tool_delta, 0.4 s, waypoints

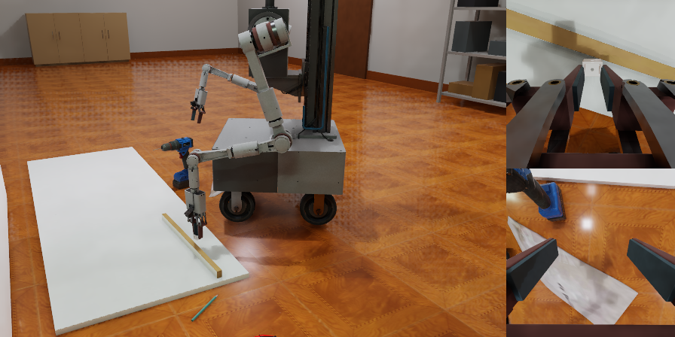R -339 641 2555, -22 97 -14, -52 1 85, 78. L -225 875 1616, 2 100 0, -76 2 65, 19. Base. Camera 960, 0 34 94, 100 0 0

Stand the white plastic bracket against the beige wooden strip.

L476534492499501533481 B500500500
